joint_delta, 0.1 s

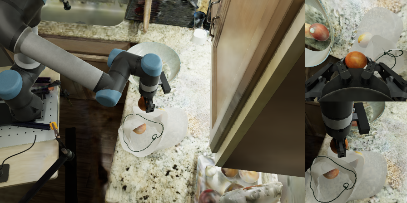R joints -208 -69 97 -111 -90 -36, 567 -149 114, -10 5 -99, 14 -99 -7, 67. Camera 490 -757 1121, 9 52 -85, 98 -18 0

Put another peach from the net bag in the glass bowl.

R557454504518506586501
